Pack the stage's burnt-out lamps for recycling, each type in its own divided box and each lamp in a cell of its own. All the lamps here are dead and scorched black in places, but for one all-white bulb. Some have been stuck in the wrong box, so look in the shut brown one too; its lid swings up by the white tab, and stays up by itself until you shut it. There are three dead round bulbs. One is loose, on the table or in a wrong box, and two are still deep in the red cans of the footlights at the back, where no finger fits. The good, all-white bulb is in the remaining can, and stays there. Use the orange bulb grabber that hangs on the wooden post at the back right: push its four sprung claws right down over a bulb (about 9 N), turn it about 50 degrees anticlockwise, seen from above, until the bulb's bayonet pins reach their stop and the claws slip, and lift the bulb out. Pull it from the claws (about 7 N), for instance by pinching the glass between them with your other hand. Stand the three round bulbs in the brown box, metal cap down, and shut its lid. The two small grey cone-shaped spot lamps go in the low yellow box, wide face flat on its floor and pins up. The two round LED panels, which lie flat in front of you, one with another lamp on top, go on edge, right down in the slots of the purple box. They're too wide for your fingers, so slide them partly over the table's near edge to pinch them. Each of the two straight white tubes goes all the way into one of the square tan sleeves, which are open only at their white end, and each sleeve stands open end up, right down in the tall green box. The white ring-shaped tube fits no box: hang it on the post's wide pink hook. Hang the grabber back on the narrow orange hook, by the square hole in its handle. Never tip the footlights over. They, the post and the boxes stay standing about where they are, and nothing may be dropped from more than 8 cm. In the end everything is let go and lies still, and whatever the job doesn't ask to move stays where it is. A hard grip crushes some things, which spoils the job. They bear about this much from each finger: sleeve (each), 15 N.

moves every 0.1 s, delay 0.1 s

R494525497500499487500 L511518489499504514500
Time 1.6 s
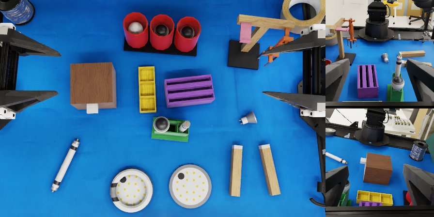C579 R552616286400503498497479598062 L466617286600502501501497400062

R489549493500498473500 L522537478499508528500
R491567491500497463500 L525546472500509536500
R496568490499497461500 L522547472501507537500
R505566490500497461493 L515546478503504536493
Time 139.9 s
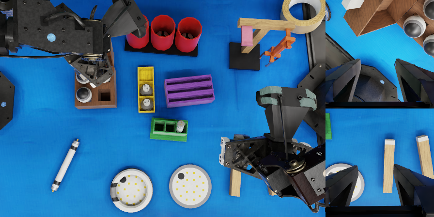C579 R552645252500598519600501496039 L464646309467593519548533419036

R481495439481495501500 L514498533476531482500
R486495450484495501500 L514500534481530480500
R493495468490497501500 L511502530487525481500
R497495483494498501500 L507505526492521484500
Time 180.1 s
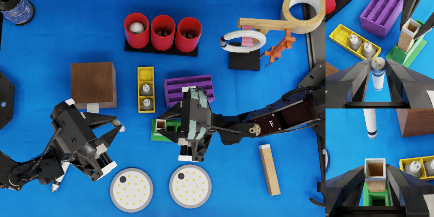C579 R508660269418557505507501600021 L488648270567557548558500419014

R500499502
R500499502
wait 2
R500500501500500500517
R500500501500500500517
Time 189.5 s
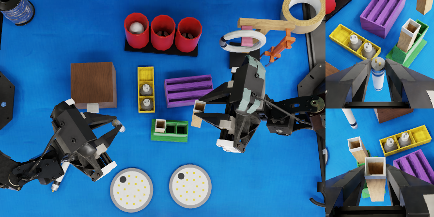C579 R523640271416553509514506599021 L488648270567557548558500419014

R492503485509488506500
R500516495506495500500
R500511498503498501500
R498499497501498503500
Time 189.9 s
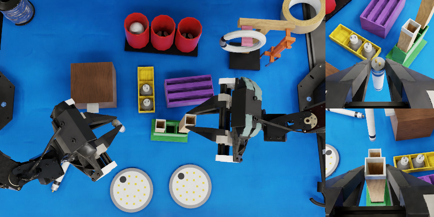C579 R522643269414551506507501600021 L488648270567557548558500419014

R498494497500498503500
R499495498
R499495500
R500496500
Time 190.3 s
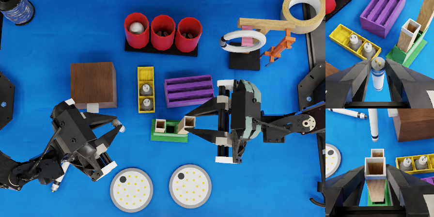C579 R521643268413550504505501600021 L488648270567557548558500419014

R499495501
R499495501
R500496501
R500496500
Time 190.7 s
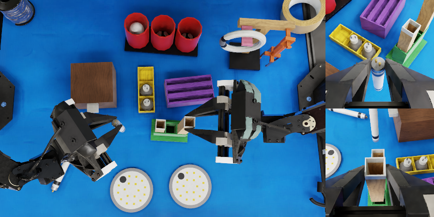C579 R521643268413549504505501600021 L488648270567557548558500419014

R500497500
R500498501
hold
hold
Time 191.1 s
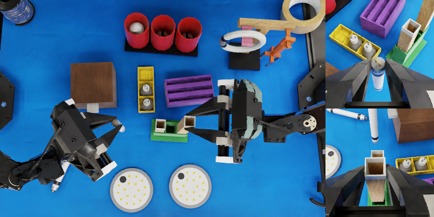C579 R521642268413549504505501600021 L488648270567557548558500419014

hold
hold
hold
R500500501
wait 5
R500500501
R501501502
R501500502
R500500503
R500500502
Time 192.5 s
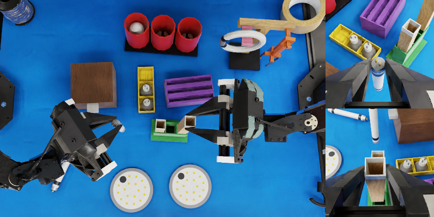C579 R521642269413549504505501600021 L488648270567557548558500419014

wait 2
R499504501501501499500
R499508502
R499511500501500497500
R500513500502500497500
R500512500501500497500
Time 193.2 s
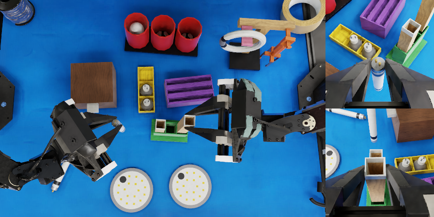C579 R521644269413550505506500600021 L488648270567557548558500419014

R500511499501500497500
R499511499501500497500
R499511499501500497500
R499508500
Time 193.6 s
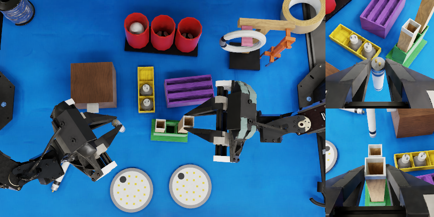C579 R521646269415552505506500600021 L488648270567557548558500419014

R499505499
R499504499
R499503499
R499502499
R499502499
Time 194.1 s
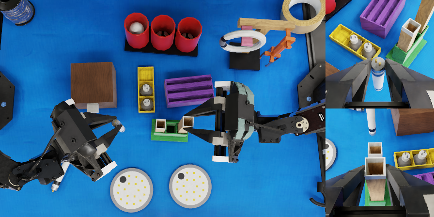C579 R521647269415552506506499600021 L488648270567557548558500419014

R499502499
hold
hold
hold
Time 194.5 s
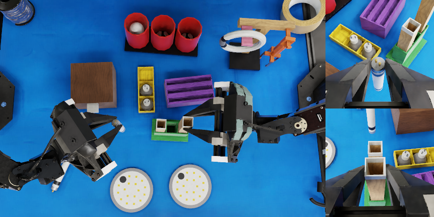C579 R521648269415553506506499600021 L488648270567557548558500419014

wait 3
R502510500501500499500
R504521501502500497500
R505520502502500497500
R505521501
R505522500
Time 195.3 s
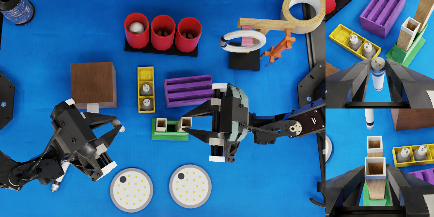C579 R521653269416554507507498600021 L488648270567557548558500419014

R505519499
R504517500
R504517499501499500500
R505516499
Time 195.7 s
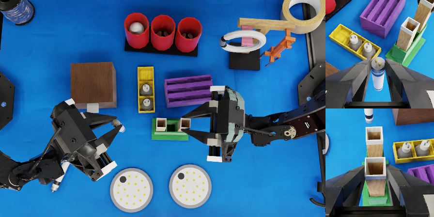C579 R521658269416553507507498600021 L488648270567557548558500419014

R505514500
R504511499
R502505499499499501500
R500498498498499504500
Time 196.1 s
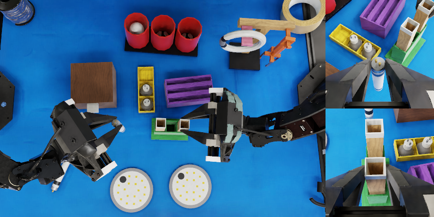C579 R521660269415552506506498600021 L488648270567557548558500419014

R501498498
R502500500
R503503501
R503503501
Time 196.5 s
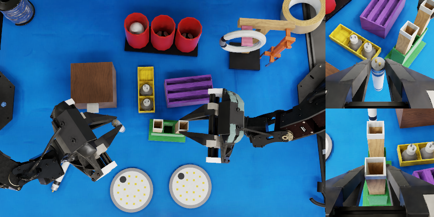C579 R520659268413549505505500600021 L488648270567557548558500419014

R504504501
R503503501
R503503501
R501501500
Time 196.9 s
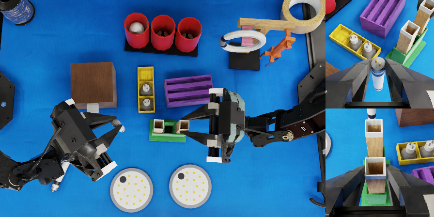C579 R521660269413550505506499600021 L488648270567557548558500419014

hold
hold
hold
R500499500500500500517
R500500500501500500517
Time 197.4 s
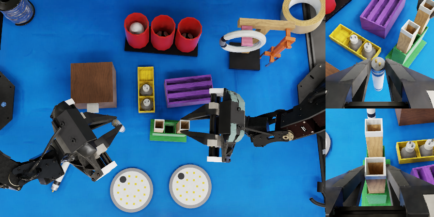C579 R521660269414550505506500600031 L488648270567557548558500419014

R500500500500500500512
hold
hold
hold
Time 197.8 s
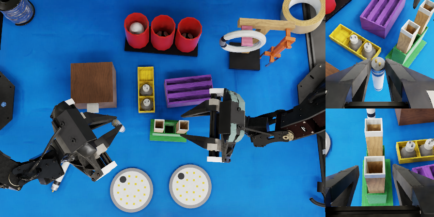C579 R521660269414550505506499600037 L488648270567557548558500419014

hold
R501484499499500502500 L509482498498500497490
R502468497499500505500 L518463496495499494490
R517462479495492499500 L526444494496502499490
R526471471493488492500 L529435496499505505490
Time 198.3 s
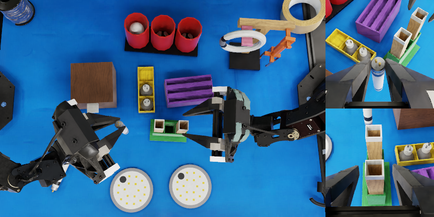C579 R523653268413550504503498600037 L492640268568557546557499418014

R526479468490488491500 L520454499499503504490
R532488454484483492500 L527452498496503500490
R540495439479476493500 L537444497496506498490
R539482436477474500500 L555446500497510496490
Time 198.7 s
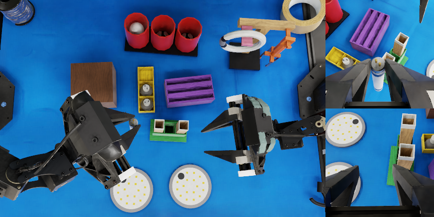C579 R535649253421558478481512598037 L502623267568561541551501414014

R524482459485484502500 L541466502497507496490
R509488483493494502500 L523483502498503497490
R502497495 L508491499
R500499497 L504492497
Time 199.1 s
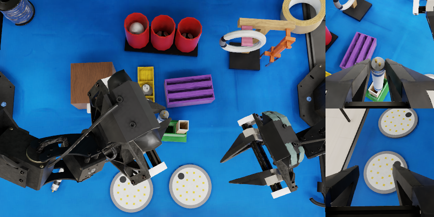C579 R541645244425553461469523592037 L511616269571560537547499412014

R500499497 L503492497
R500499497 L503493497
R500499498 L502494498
R500499498 L501497499
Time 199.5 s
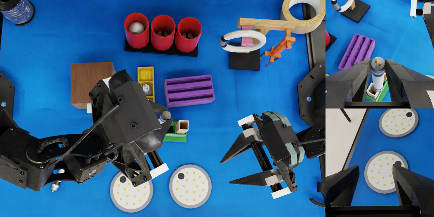C579 R541645243425553461468524592037 L512615268572560536546498411014

L501498499
hold
hold
hold
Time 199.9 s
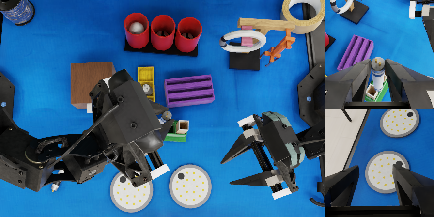C579 R541645244425553461469523592037 L513615268572559535545498411014

hold
R500513517505507498500 L510500501500502499490
R501525533511515497500 L521499503500505497490
R501529543514520498500 L529506506500506496490
R500523545516520502500 L531513510500505496490
R501517549517521508500 L520519509501503498490
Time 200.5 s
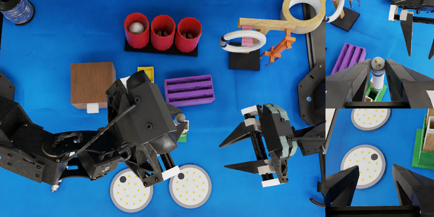C579 R541652255420558483488512599037 L520617268576557530539496408014

R503514555518522512500 L508521507501501501490
R503502547516518520500 L501514504501500501490
R503491537513513527500 L500509504500499499490
R503483519507505529500 L500505504
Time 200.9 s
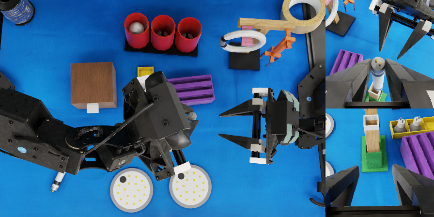C579 R541654272409540513513498599037 L523620269578555529537497407014

R505482506504498528500 L499505504
R506485497502495522500 L498505504
R507488494500494517500 L498505504
R506494495500495510500 L498505504
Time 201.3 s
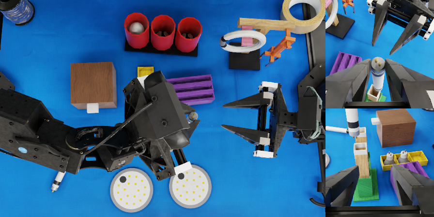C579 R542648272401513511511500599037 L524620269579554529537497407014

R504498499501498505500 L498505504
R503501501 L498504504
R503502501 L499502503
R502502501 L499501502
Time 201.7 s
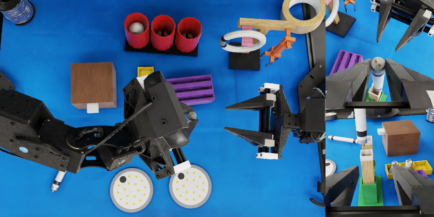C579 R543647271401509509509500600037 L523621270578555530538497408014

R502502502
R502501501
R501501501
hold
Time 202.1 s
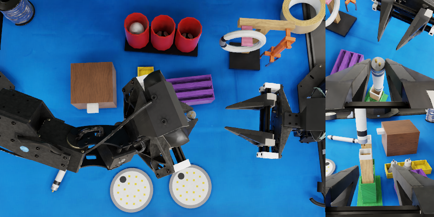C579 R543648272401508509509500600037 L523621270578555530538497408014

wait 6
L500499501
L499499502
L499499503
L499499502
L500498501
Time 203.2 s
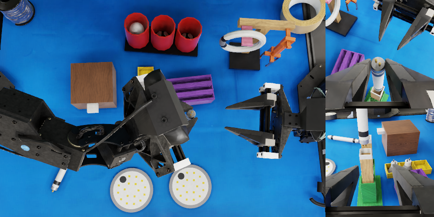C579 R543648272401508509509500600037 L523622270577555530538497408014

L499497501
L499497500
L499497500
L500498500
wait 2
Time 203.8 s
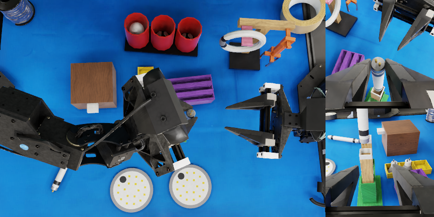C579 R543648272401508509509500600037 L523622270578555530538496408014

hold
L501504500500500501490
L502509499500500502490
L503512499501500503490
L503515499501501503490
L503516499502501504490
L504517499502500504490
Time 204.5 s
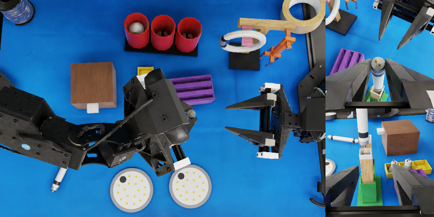C579 R543648272401508509509500600037 L523624270577557530538497407014

L503518499502500504490
L504517498501500504490
L503514498501500503490
L503511499
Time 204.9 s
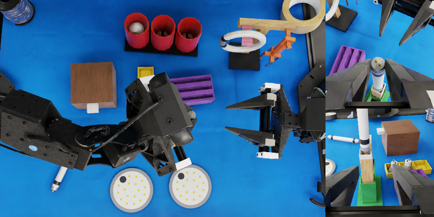C579 R543648272401508509509500600037 L524626270576558530538499408014

L502509499
L502508499
L502507499
L502506499
L502505499
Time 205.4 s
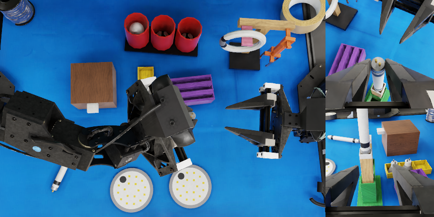C579 R543648272401508509509500600037 L524628270575559531538500408014

L501502499
hold
hold
hold
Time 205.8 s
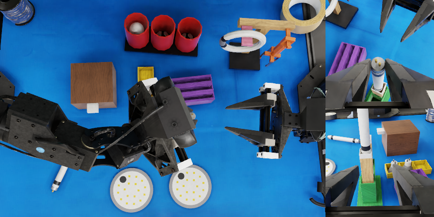C579 R543648272401508509509500600037 L524629270574559531538500408014

L501498499
L499511500500500501490
L496523500501500503490
L496532500
L496536500501500502490
L497536499
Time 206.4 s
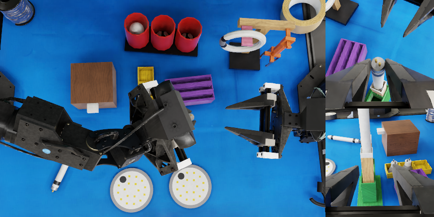C579 R543648272401508509509500600037 L524636271574560532539501408014

L496536499502500500490
L496535499
L496535499
L496533499501501500490
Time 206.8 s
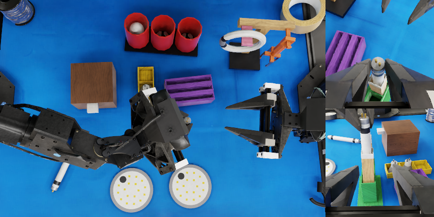C579 R543648272401508509509500600037 L524646270574558533540501408014

L497532500
L498520499501500499490
L499508499500500498490
L499502499500500498517
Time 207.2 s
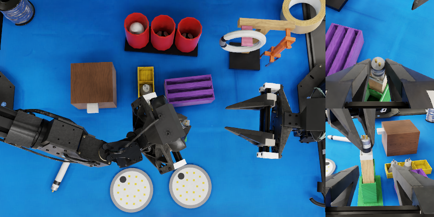C579 R543648272401508509509500600037 L525652270576556533540499408014

L497504499500500500517
L496505500500500501514
L495506500
L495505500
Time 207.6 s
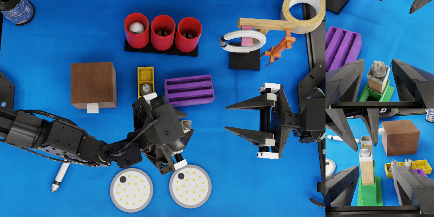C579 R543648272401508509509500600037 L525652270577555533540498408030

L496505500
L496504500
L498502500
hold
